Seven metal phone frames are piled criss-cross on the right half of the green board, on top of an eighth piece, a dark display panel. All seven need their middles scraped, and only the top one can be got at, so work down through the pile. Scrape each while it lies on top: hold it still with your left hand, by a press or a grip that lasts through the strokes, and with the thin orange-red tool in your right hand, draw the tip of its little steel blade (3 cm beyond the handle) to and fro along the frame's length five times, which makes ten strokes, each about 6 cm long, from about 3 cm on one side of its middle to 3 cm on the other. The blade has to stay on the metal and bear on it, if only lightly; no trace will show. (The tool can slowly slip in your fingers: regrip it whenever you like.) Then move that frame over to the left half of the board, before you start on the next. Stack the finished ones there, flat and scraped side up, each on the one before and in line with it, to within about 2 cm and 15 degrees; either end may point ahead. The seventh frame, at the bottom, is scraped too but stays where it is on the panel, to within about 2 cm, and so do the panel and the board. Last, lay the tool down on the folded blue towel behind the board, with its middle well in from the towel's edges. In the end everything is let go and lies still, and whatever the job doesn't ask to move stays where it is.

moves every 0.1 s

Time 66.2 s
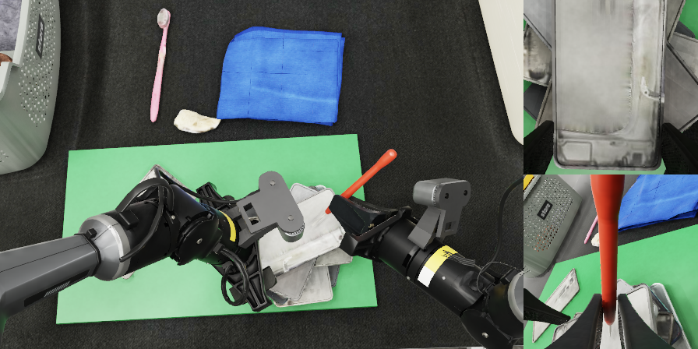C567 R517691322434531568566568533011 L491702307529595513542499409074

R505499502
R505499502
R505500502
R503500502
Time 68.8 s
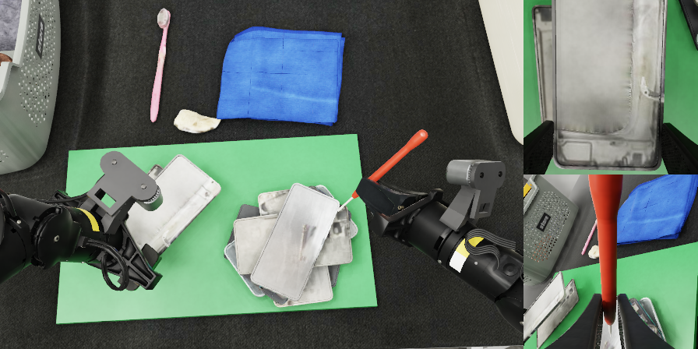C567 R525684324435533568567568530011 L453698311521595524576500435074

L475515504501493500490
L482518503501497499490
L485518503
L489515502500498500490
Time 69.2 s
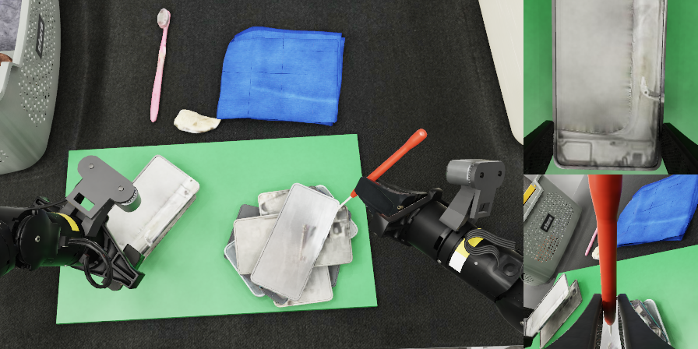C567 R525683324434532568566568531011 L445703312520594526579500439074

L493513501
L496513500
L497513499
L498513499
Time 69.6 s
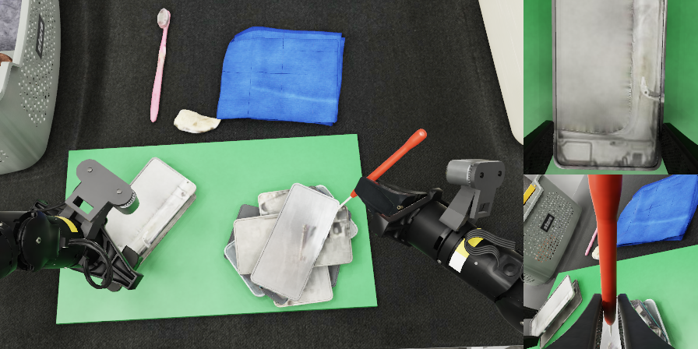C567 R525683324434532568566568531011 L445706312520594526580500440074

L498512499
L498512499
L498510499
L497508499
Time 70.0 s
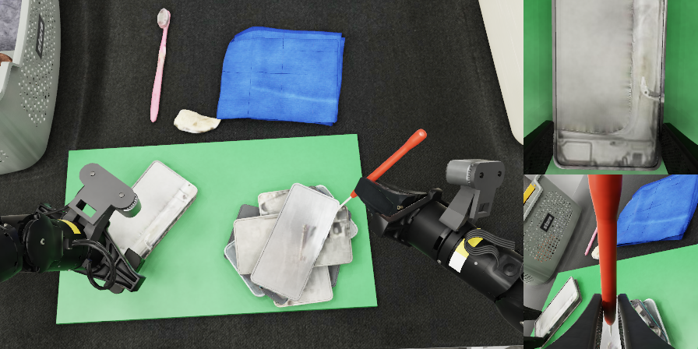C567 R525683324434532568566568531011 L445708312520594526580500440074

L497505499
L497504499
L498504498
L498504498
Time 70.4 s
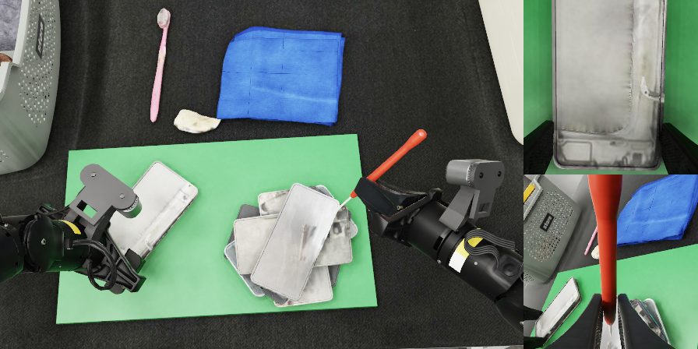C567 R525683324434532568566568531011 L445709312520594526580500440074

L498503498
L498501499
L499501500
hold
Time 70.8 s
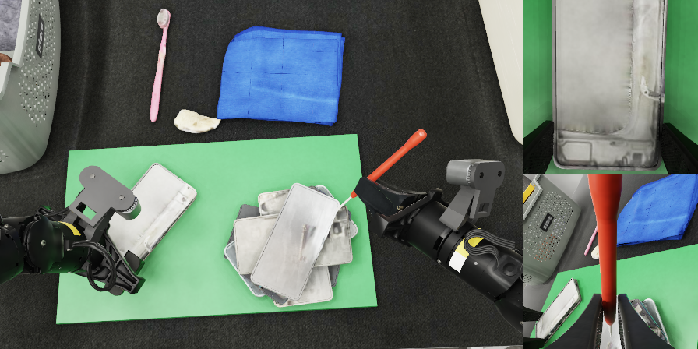C567 R525683324434532568566568531011 L444709312520595526580500440074

hold
hold
hold
R498500501500498500490 L500500500500500500514
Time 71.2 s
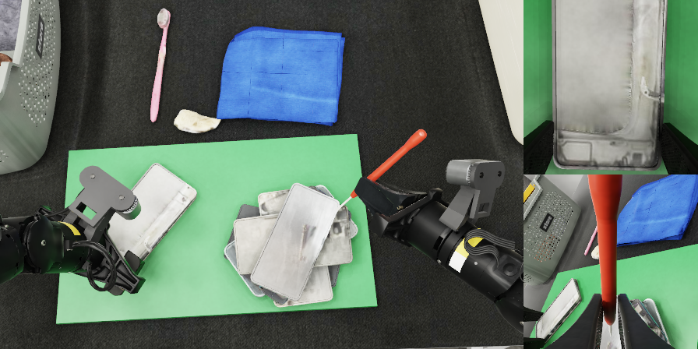C567 R525683324434532568566568531011 L444710312520595526580500440075

R497501502500496500490 L500500500500500500513
R494501504500491500490 L500498500500500500509
R491501506501488500490 L500496500
R489501506501486501490 L502486499
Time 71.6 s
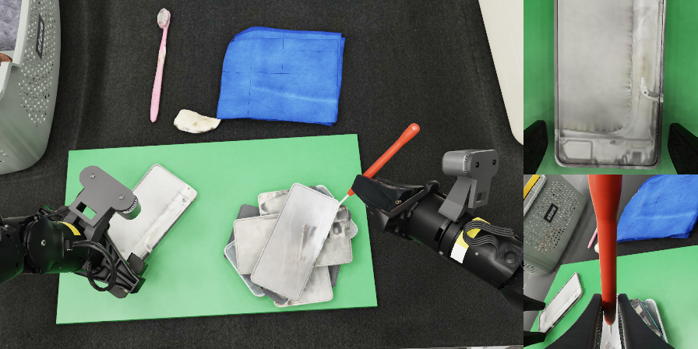C567 R523684326429533562563568537011 L444709312520595526580500440086

R488501505501485501490 L504476499
R488501505501485501490 L523471496500498500500
R489501505501485501490 L542471493500497500500
R489501505500485501490 L555475491501494500500
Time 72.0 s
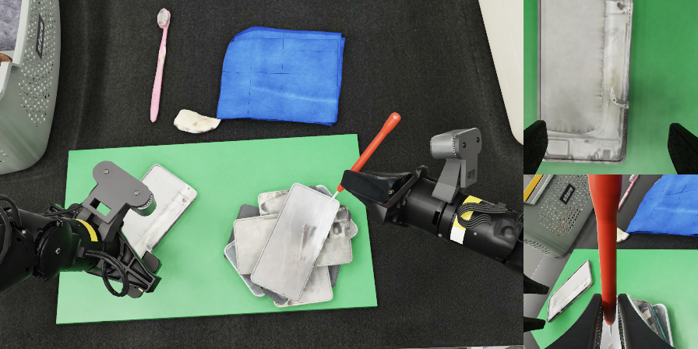C567 R520685328419531550555569547011 L452703310519595525581499442086

R490501505500485501490 L558478490501492500500
R490501505500485501490 L559481490501491500500
R490502505501485500490 L559485490500491500500
R490502505501485500490 L558490489500491501500
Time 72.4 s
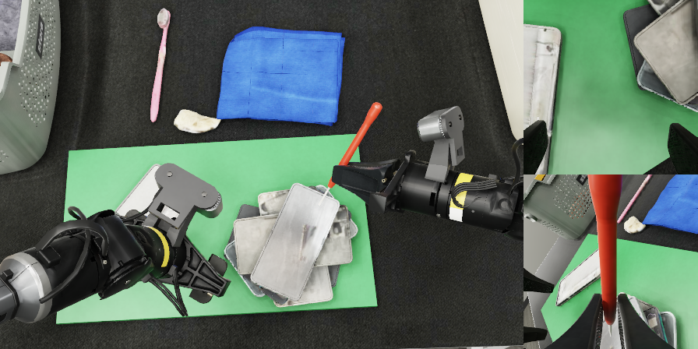C567 R516686330412531535546569555011 L472698307517594528585499448086

R491502505501485500490 L559493489500491501500
R491502506500485501490 L559496489501491501500
R491502506500486501490 L559497489501491501500
R492501504500488501490 L549498491501493501500
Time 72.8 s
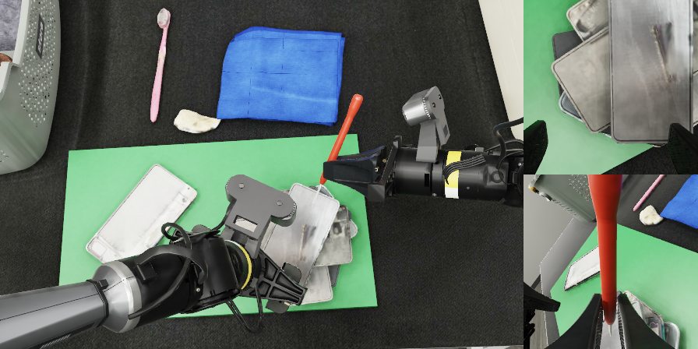C567 R513687332407530520536569563011 L492697303515595529589500455086

R494500503500491500490 L539498493501495501500
R497500502500495500490 L521497497501497501500
R499499502 L509497499
L502496501
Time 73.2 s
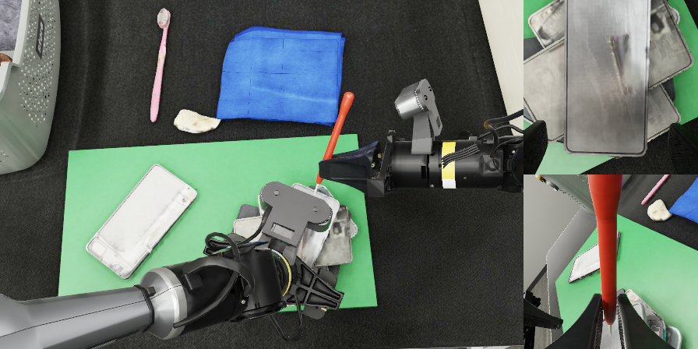C567 R512688332406530514532570564011 L500698301514595529591499458086

R500499501 L501496501
R500499502 L501496501
R500499502 L501496501
L501496501
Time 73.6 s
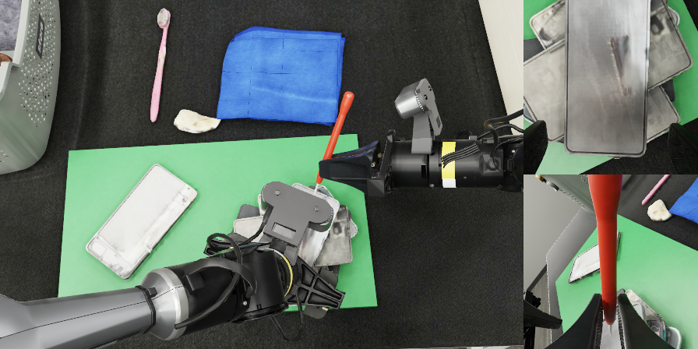C567 R512687332406530514531570564011 L500698301514595530591500458086

L500497501
hold
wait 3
R499502497 L500505500
R498505494 L499510499
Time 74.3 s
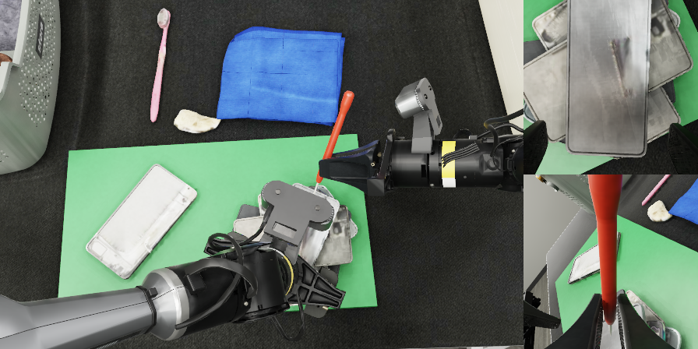C567 R512687333406529514532569565011 L500697302513594530591501459086

R498505494 L498510499
R498507493 L498513498
R498507492 L499514498500502500500
R498508491 L499514498
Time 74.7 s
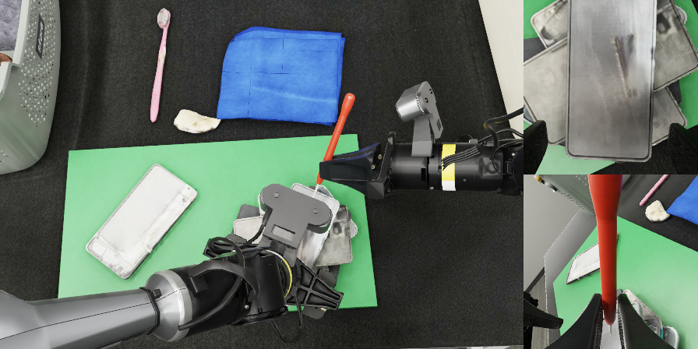C567 R513688332406529516532569565011 L499700302513594531591501459086

R497507490 L499513498
R497505491 L499513498
R497504492 L499513498
R497503493 L499511498
